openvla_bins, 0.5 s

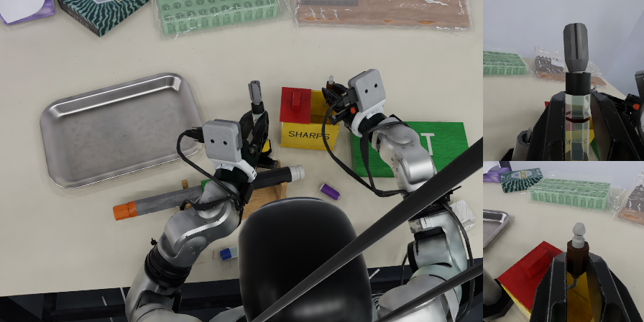R 157 -127 941, -54 -61 59, 84 -45 30, 13. L 25 -68 810, 36 -83 43, 88 15 -46, 18. Camera 908, 0 -48 -87

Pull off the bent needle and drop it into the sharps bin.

128 136 142 128 127 126 0 128 128 128 128 128 128 0
